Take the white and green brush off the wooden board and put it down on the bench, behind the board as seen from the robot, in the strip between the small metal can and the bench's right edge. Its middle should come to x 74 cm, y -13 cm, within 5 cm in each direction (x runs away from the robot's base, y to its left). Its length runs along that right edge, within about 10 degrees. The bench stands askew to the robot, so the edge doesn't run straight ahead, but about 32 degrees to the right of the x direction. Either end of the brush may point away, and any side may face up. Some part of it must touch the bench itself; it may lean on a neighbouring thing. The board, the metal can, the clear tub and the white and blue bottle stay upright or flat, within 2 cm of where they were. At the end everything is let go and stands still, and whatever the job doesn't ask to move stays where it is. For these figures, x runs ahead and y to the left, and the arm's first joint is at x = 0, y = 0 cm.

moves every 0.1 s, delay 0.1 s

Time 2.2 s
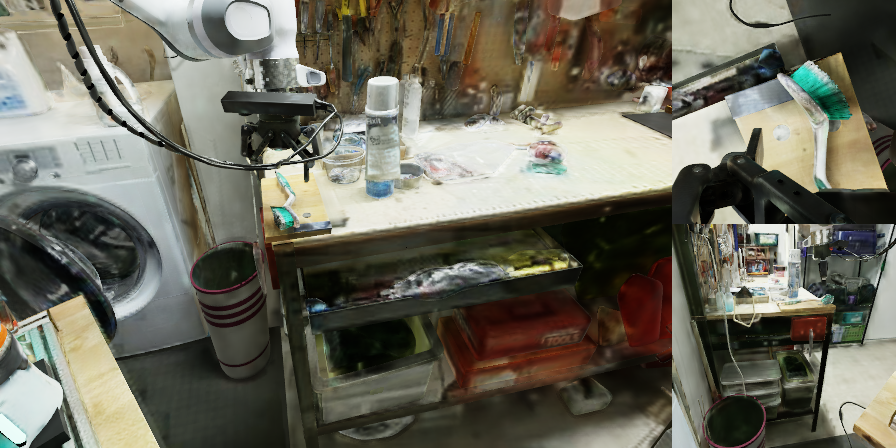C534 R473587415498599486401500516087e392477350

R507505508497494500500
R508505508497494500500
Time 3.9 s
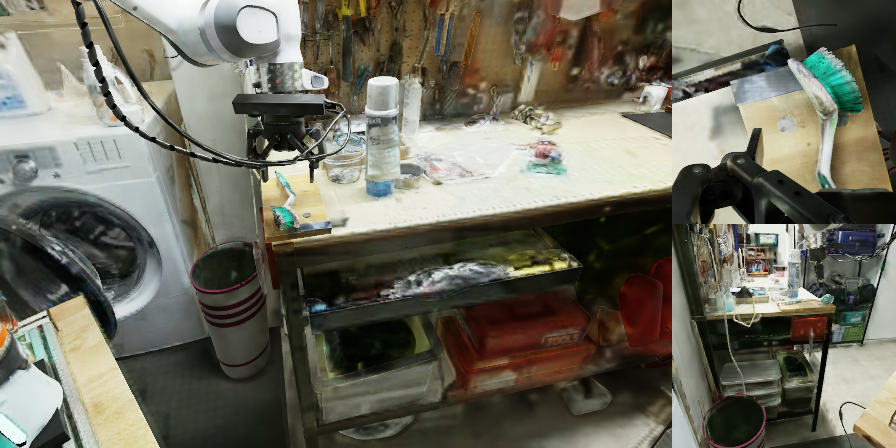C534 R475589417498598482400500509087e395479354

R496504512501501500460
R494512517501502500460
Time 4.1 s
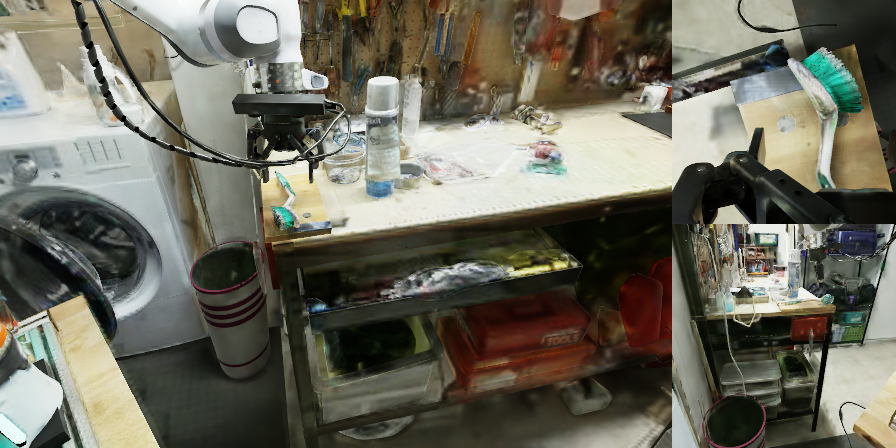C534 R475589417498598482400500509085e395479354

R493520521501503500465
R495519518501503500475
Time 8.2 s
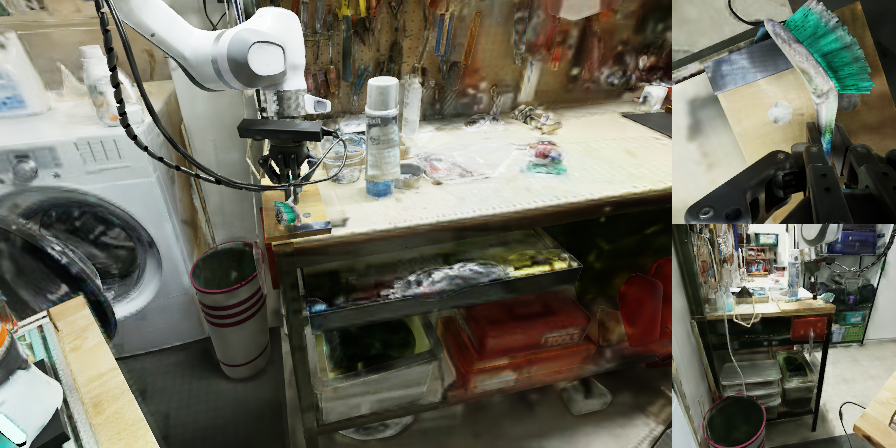C534 R475601422497599483402500520012e399482360

R506472452499527504490
R506477452500527504490
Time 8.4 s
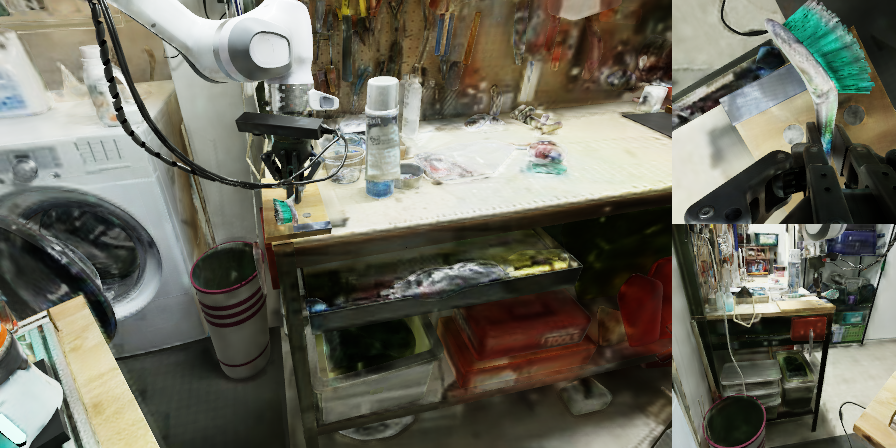C534 R477597416494598484406500533012e399481357

R507482454500527504490
R508484455500527505490
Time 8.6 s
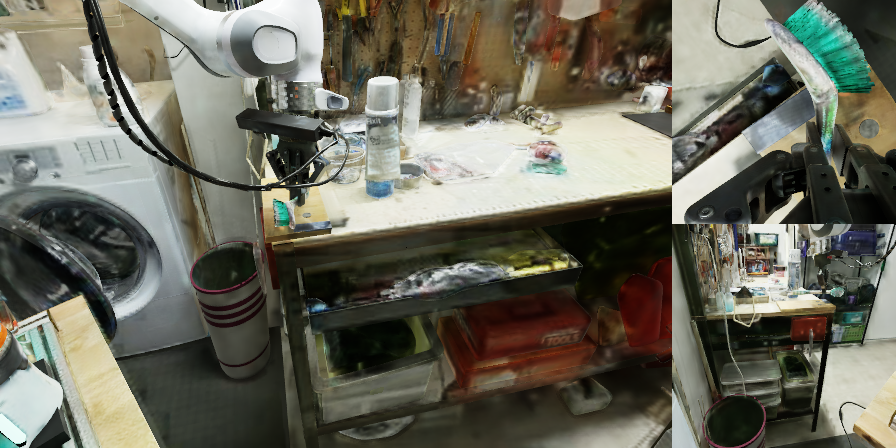C534 R479595411492598485410499543012e398480355

R511486457500527505490
R514487460500527505490
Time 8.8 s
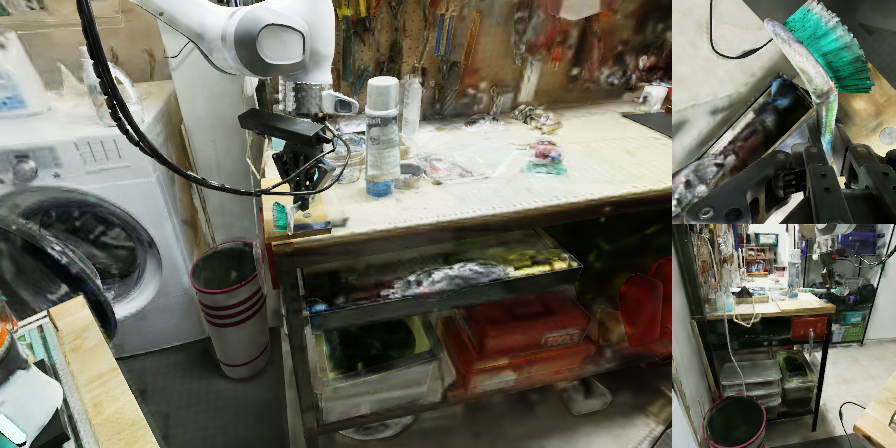C534 R482594403488598487418497558012e399480353

R520489466501527505490
R526489473501527505490
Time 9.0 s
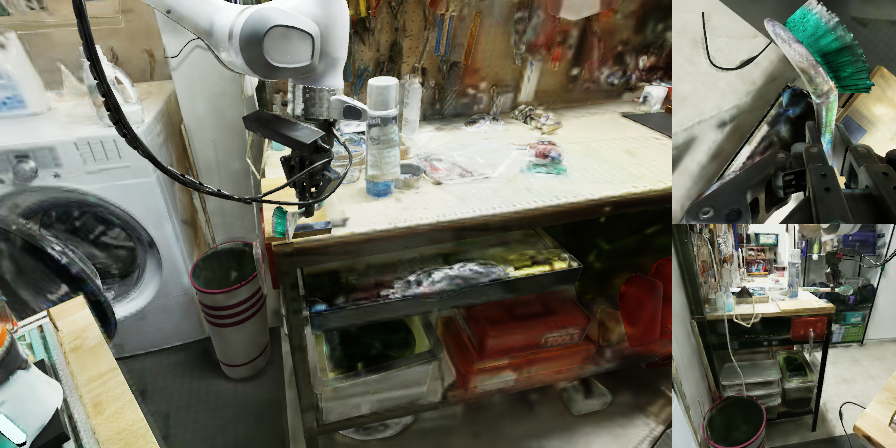C534 R485594397485598490427496569012e400480352

R533492487501527505490
R538496498500527505490
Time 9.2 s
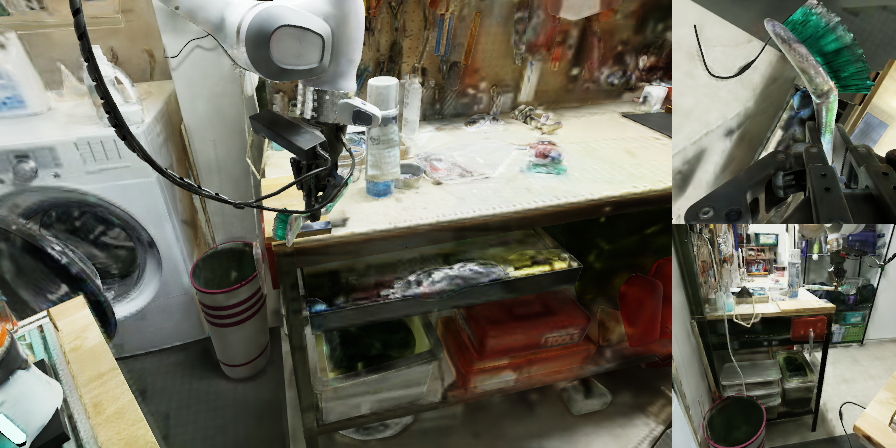C534 R489593393483598494438494578012e401480351

R539501512500527505490
R539505522500527506490
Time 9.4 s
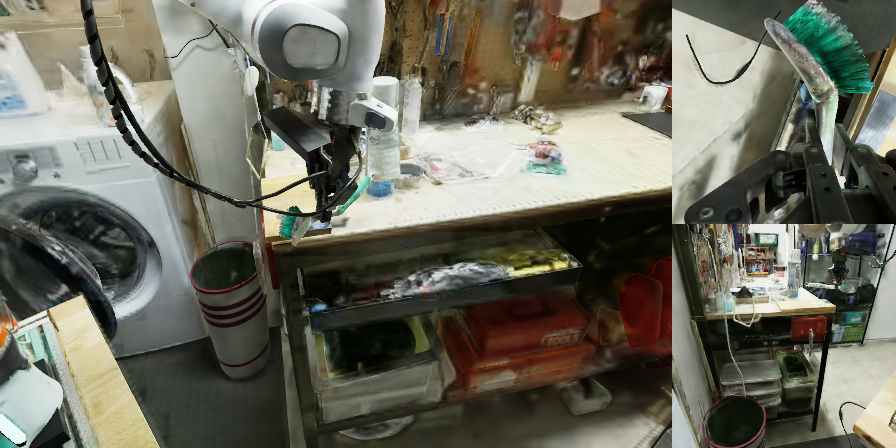C534 R494592392482598498450492586012e404482352

R537506529500526506490
R535506531500526506490
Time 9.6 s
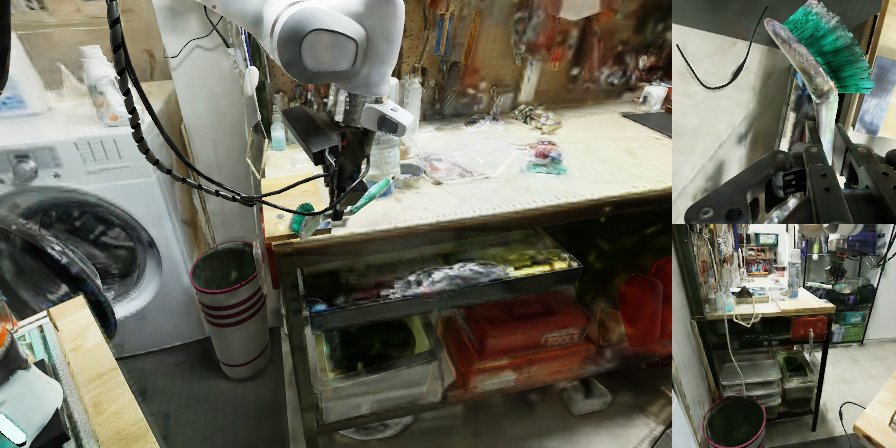C534 R499593396481598502463491592012e409485355

R534506532500526505490
R532505533501526505490
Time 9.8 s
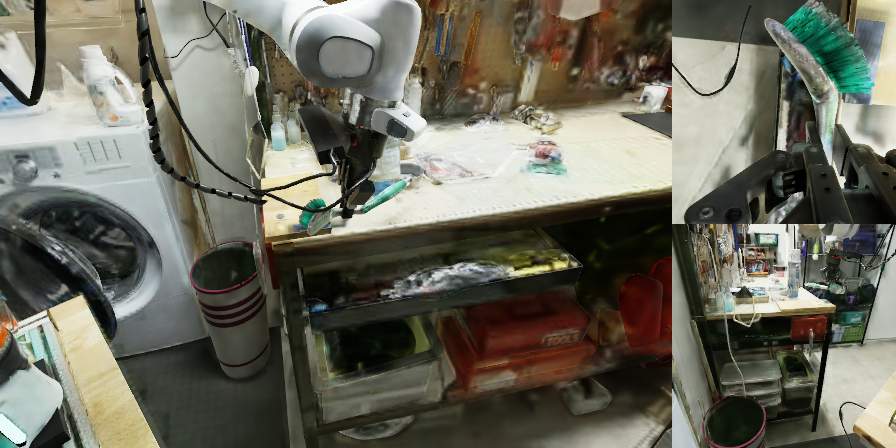C534 R504595400480598506476490597012e413488358

R531506533501526505490
R530506533502526505490
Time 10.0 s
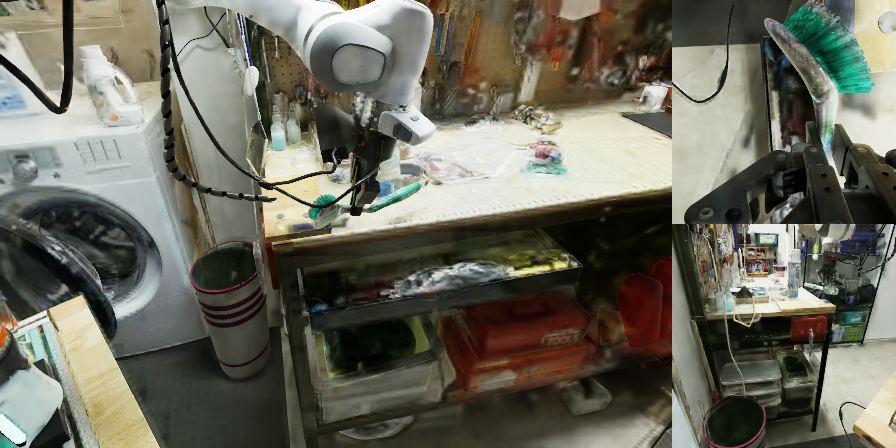C534 R508597405480598509490488599012e417492361

R528508530501518505490
R525508526500510504490
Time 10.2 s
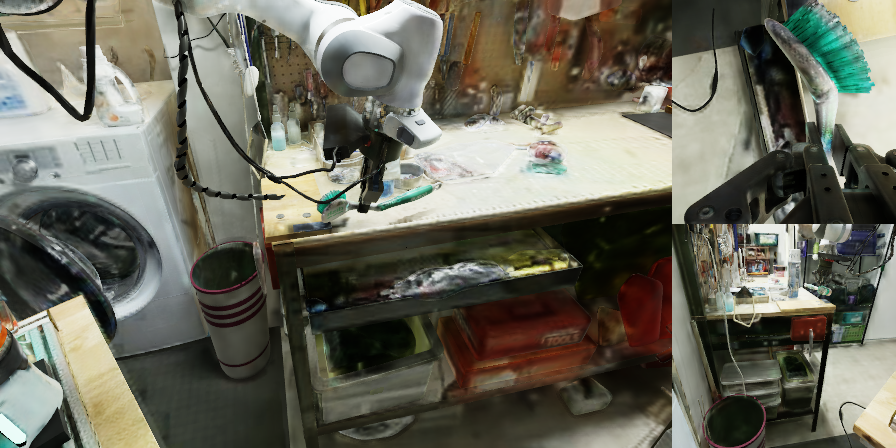C534 R512599410481597513503487599012e420495363

R520507522499504504490
R516507518499501503490
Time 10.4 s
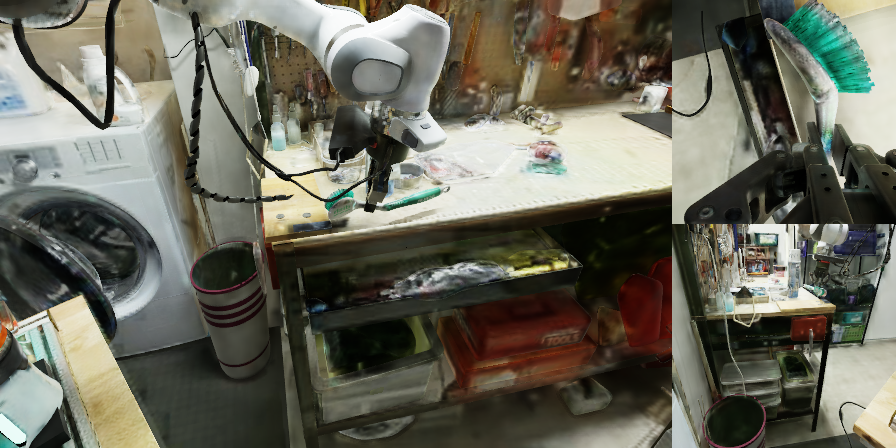C534 R515600413481597515508487599012e422498364

R512507515500500503490
R508505512500499503490
